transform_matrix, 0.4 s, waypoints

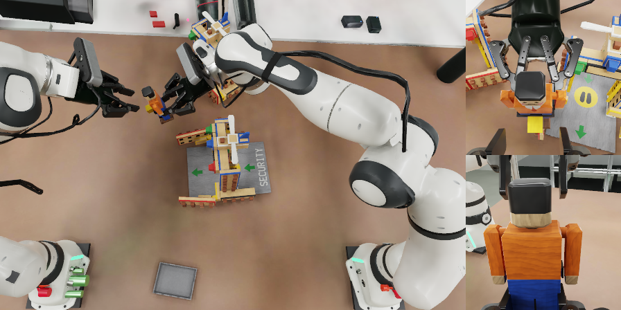R 443 178 319, -34 81 -48, 93 37 -4, 42. L 418 248 394, 21 -63 -75, -93 -36 4, 54. Camera -12 -4 1117, 35 -4 -93, 0 -100 4
right matrix: -0.143 0.929 -0.341 0.443 0.457 0.367 0.810 0.178 0.878 -0.040 -0.477 0.319; gripper: 0.042
left matrix: 0.295 -0.932 0.209 0.418 -0.691 -0.359 -0.628 0.248 0.660 0.041 -0.750 0.394; gripper: 0.054

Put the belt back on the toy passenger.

right matrix: -0.124 0.946 -0.301 0.507 0.441 0.324 0.837 0.099 0.889 -0.029 -0.457 0.288; gripper: 0.003
left matrix: 0.296 -0.932 0.208 0.417 -0.693 -0.360 -0.624 0.249 0.657 0.041 -0.753 0.393
